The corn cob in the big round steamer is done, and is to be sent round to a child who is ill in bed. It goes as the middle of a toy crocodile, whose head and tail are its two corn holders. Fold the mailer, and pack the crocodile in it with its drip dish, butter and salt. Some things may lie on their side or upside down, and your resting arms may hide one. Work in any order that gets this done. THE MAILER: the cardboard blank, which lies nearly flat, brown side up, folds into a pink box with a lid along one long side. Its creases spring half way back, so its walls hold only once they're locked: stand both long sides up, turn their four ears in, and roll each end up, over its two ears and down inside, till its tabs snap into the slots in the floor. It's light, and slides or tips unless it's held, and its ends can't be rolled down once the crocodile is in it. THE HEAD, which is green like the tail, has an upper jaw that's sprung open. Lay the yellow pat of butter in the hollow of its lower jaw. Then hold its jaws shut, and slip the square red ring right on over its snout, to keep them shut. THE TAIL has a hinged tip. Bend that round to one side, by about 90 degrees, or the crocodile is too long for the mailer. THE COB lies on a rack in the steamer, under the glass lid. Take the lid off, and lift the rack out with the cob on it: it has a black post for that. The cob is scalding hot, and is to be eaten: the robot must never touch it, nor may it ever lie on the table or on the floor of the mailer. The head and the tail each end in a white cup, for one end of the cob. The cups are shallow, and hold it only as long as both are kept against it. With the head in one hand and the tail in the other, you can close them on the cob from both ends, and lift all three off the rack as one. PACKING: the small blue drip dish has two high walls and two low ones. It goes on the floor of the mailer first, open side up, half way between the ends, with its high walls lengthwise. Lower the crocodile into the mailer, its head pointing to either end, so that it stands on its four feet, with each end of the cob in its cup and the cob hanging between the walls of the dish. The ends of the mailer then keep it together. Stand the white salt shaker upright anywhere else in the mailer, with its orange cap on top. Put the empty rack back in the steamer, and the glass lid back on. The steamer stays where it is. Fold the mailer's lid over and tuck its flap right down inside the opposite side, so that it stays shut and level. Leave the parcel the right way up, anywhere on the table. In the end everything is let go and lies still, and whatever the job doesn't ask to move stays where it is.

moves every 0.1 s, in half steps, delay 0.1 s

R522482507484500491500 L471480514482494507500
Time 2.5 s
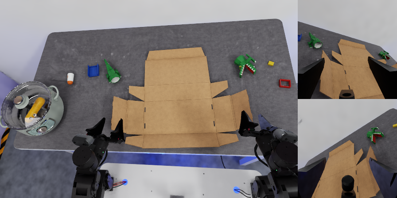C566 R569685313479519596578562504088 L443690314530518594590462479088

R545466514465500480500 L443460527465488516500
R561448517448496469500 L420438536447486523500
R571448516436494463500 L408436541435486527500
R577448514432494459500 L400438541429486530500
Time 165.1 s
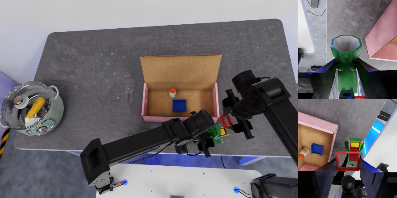C566 R546691304473596500520505402043 L535710300556582509483501598038

R495494484494506498490
R506500492
R506500492
R506498492
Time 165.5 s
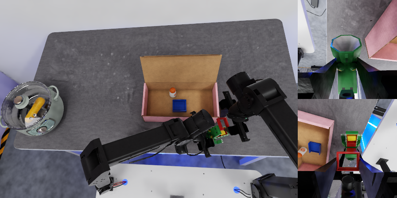C566 R545690302473596498517503402043 L535710300556582509483501598038

R506498492
R506498492
R506498492
R506498492
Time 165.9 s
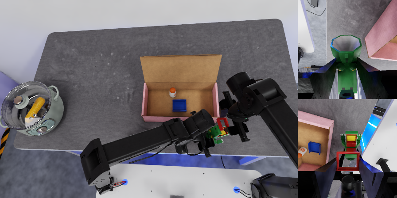C566 R545690302473596498517503402043 L535710300556582509482501598038

R506498492
R504500494
R504500498
hold
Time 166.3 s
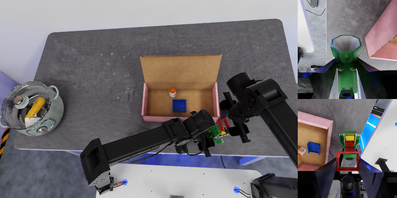C566 R545690301473596498517503402043 L535710300556582509482501598038

hold
R504504496498498502490
R505510490496496506490
R497518490496496506490
R490522495
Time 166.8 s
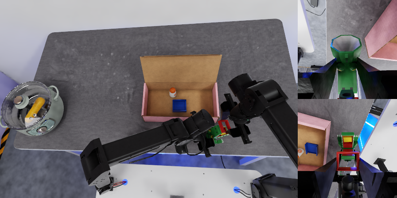C566 R546691300472596496517500402043 L535710300556582509482501598038

R488520501
R492510500
R494508500
R492510500
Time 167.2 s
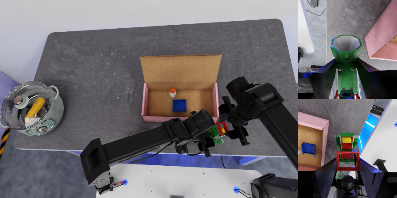C566 R545695300472596495519500402043 L535710300556582509482501598038

R492514500
R492514500
R492514498
R494508498
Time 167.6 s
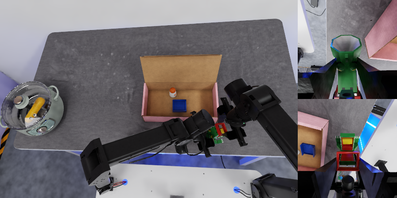C566 R544698300471596495519501402043 L535710300556582509482501598038

R496502500
hold
hold
hold
hold
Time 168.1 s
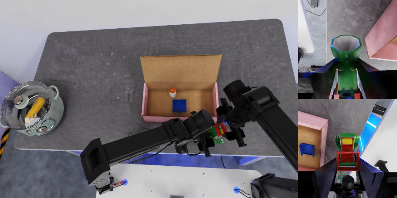C566 R544698299471596495519501402043 L535710300556582509482501598038

hold
R510504501
R520508505
R528508507
R530510506
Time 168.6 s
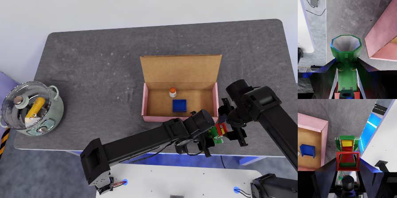C566 R546699300470595495518501402043 L535710300556582509482501598038

R534518506500498502490
R536524508
R528524507499498510490
R516522503497496518490
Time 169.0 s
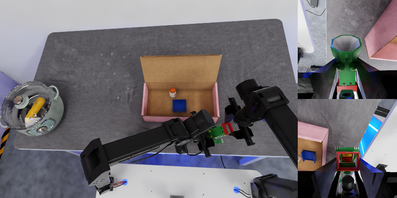C566 R552703301467594495517500401043 L535710300556582509482501598038

R510522503497496522490
R508522504497496524490
R504512504499498516490
R500504502500498506490
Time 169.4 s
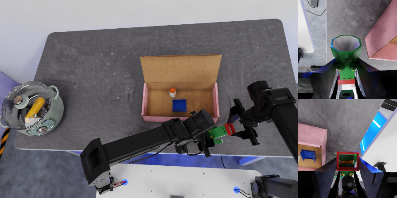C566 R554707301456590493517500401043 L535710300556582509482501598038

R498502502499498512490
R498504500495498524490
R496506500494498530490
R496506498494498532490
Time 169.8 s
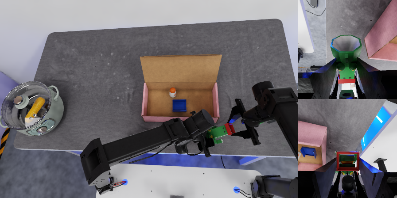C566 R554708302447584491517500401043 L535710300556582509482501598038

R494504498494498532490
R494502496494498532490
R490502497494498532490
R488500495494498532490
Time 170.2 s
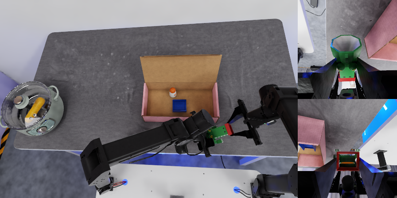C566 R552709302431572488517499401043 L535710300556582509482501598038

R488500495494498534490
R488500495494498534490
R484500493497498522490
R482498493499498510490
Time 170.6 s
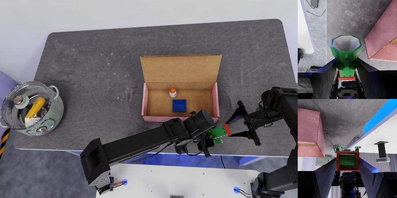C566 R550710301418555485517499402043 L534711300555583509482501598038

R484500495 L504498502
R486502495
R486504495
R486504495
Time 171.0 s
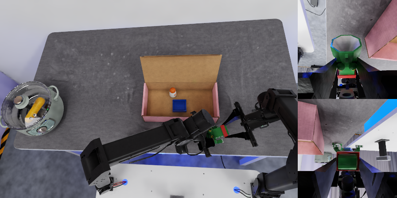C566 R547710300417554484518500402043 L535710300557582509482501598038

R492502496
hold
hold
hold
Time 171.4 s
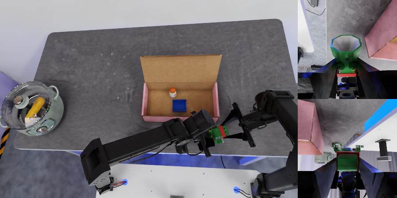C566 R545710300417554484518500402043 L535710300557582509483501598038

R498500498500500500516
R498500498500500500516
R500500500500500500513
hold
hold
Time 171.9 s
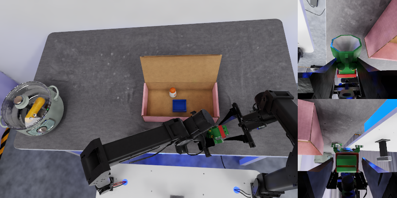C566 R545711300417554484518500402058 L535710300556582509482501598038

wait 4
R524484505504498498500
R551470509510498495500
R566474503535482484500
R568484495557466473500
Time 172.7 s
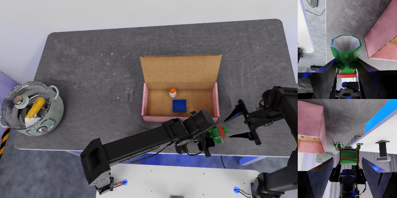C566 R553707302420559488521508402058 L535710300556582509482501598038

R572490496570456464500
R576492498572456460500
R578492500568456454500 L506522496501512514490
R580492504565456449500 L514544493499524526490
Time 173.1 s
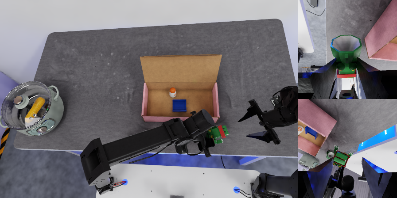C566 R568704302440580501550539423058 L536711301554584508484501599038

R583492508561458445500 L513560487498534534490
R585492508559460441500 L511562483496538536490
R585490508551462437500 L505558486497530526490
R583488510547464436500 L497554488497520516490
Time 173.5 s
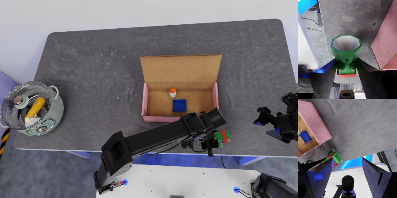C566 R583700303469593521580537453058 L539723300537593498503501600038

R577488512537468438500 L498542492498512508490
R569488512531472442500 L500532494498506502490
R559488513523478451500 L502518496
R551486513520484457500 L500510496
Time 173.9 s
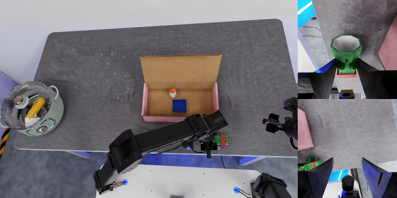C566 R595698303497594535596513473058 L538729299534594496507502600038

R533490512513490473500 L498506496
R517492511509494488500 L498506496
R507494510506498496500 L498506496
R503494510506498498500 L496506496
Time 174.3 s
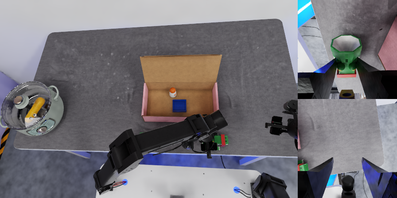C566 R598698304505592538597504477058 L539729299534594496507502600038

R503494510506500498500 L496506496
R503494510506500498500 L498506496
R503494510506498498500 L498506496
R503494510506498498500 L496506494
R503494510506498498500 L496506496
R503494510506500498500 L498506496
R503494510506500498500 L496506496
R503492510506500498500 L496506496
R503492510506500498500 L496506496
R503494510506498498500 L498506496500502502540
R503494510506500498500 L496506496498502502540
R503492510506500498500 L496506496498500502534
R503492510506500498500 L496506496498500504514
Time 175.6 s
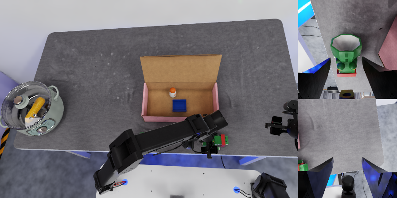C566 R598698304506592538597503478058 L539729299535594496508502600075

R503494510506500498500 L494506496
R503494510506500498500 L494506496
R503494510506500498500 L494506496
R503494510506500500500 L494506496
R503494510506500500500 L494506496
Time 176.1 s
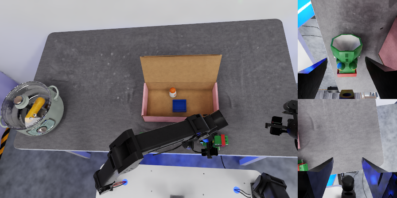C566 R598698304506592538597503478058 L539729299535594495508502600077

R500494508 L496504496
R500494508 L482474497502502502500
R500494508 L466444500504504500500
R500494508 L422440500512518499500
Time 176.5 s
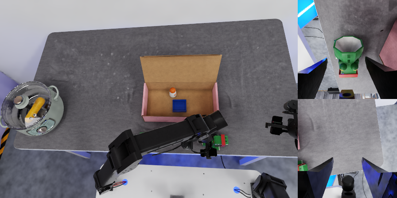C566 R599697304506592539597503478058 L537726298534594495509502600077

R500496508 L386456500518530499500
R500496508 L366472501522536501500
R500496506 L368474501526538499500
R500496504 L370474501528536501500
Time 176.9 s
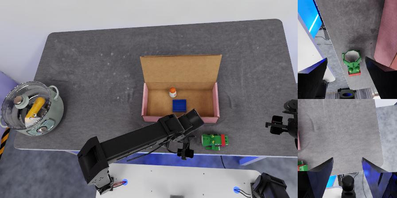C566 R599697304506592539597503478058 L515718297534594498525493597077

R500496504 L368474501528534501500
R500498504 L364474503526530505500
R500498504 L362476505526528507500
R500498504 L362476509526520509500
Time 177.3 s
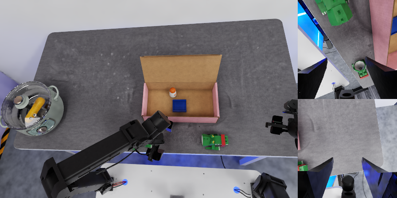C566 R599697304506592539597503478058 L486711297534594507544477587077

R500498504 L360476511527514511500
R500498504 L361476515525504513500
R500498504 L359478519523498515500
L359478523521488519500
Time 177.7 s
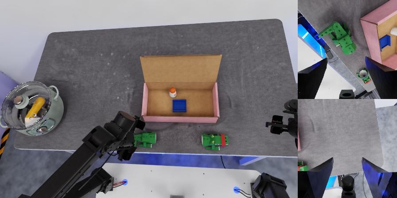C566 R599697305506591540597504478058 L459706300529593521546467582077

L361476523519482521500
L361474525517476523500
L361470529515472525500
L361468529513474527500
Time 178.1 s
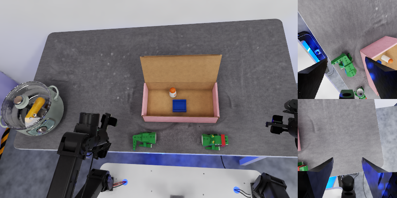C566 R599697305506591540597504478058 L436703304515594532536465587077

L359468529510476530500
L359468531506484530500
L360466535504490532500
L362464541502500532500
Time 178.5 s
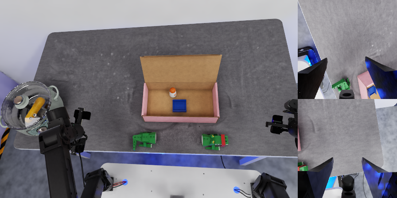C566 R599697305506591540597504478058 L406697311493593535525468591077

L362464545498506532500
L362464549496514532500
L362464551494518532500
L365462557492526530500
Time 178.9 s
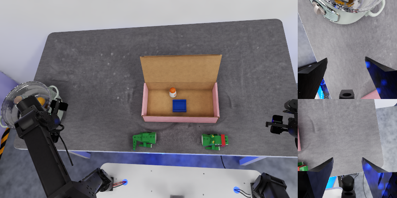C566 R599697305506591540597504478058 L383693318481593532532475591077

L367464559490530531500
L373466557489532529500
L379466552487532527500
L390468546487530523500
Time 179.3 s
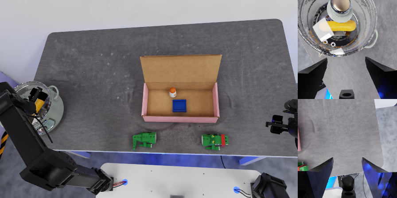C566 R599697305506591540597504478058 L356687332471591529553490584077

L404474541487530521500
L422478532489526517500
L433480527491522514500
L461486514495512510500
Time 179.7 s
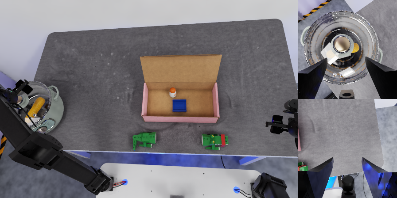C566 R599697305506591540597504478058 L341684338468590528566500576077

L484494503498506506500
L496494500
L494492500
L494492500
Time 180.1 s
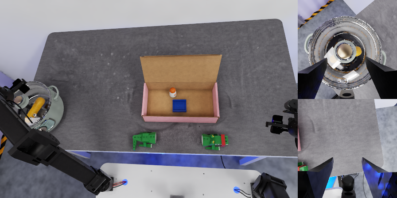C566 R599697305506591540597504478058 L339684339467590527569503573077

L494492500
L494492502
L494492502
L494492502
L494492502
L494492502
L496492502
L496492502
L490506507
L486518509
L485526513
L483526513
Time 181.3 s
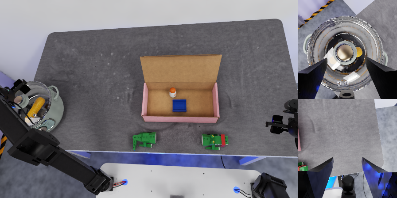C566 R599697305506591540597504478058 L338687340467590528569503573077

L485522513
L487518511
L488512509
L488512509
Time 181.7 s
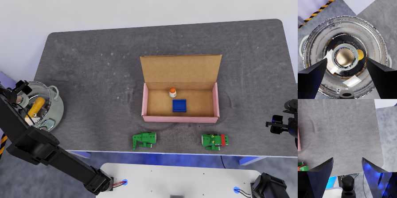C566 R599697305506591540597504478058 L336691342467590528569503573077

L490514507
L490514507
L488512509
L490506507
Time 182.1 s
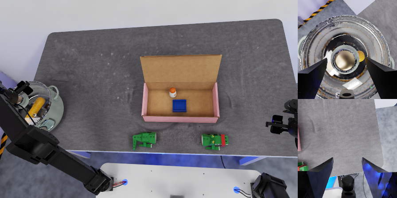C566 R599697305506591540597504478058 L335693342467590528569503573077

L494502504
L496498502
L496500502
L496500502
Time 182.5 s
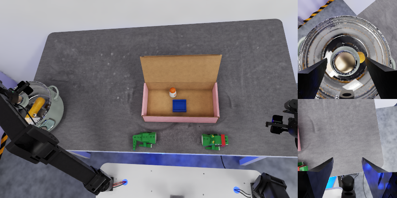C566 R599697305506591540597504478058 L335694343467590528569503573077

L496498502
L496496502
L496496502
L496498502
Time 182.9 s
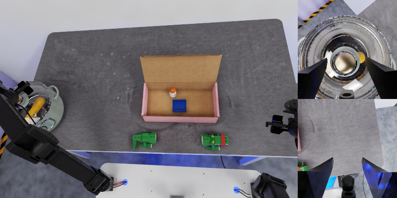C566 R599697305506591540597504478058 L334694343466590528569503573077

hold
L498498500500500500460
L498498500500500500460
L498498500500500500460
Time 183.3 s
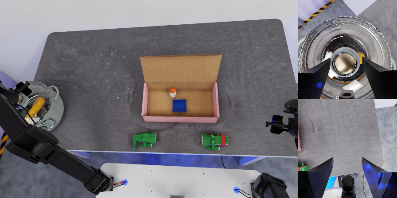C566 R599697305506591540597504478058 L334693343465590528569504573049

L502502500500500498460
L502502500500500500460
L502502500500500500460
hold
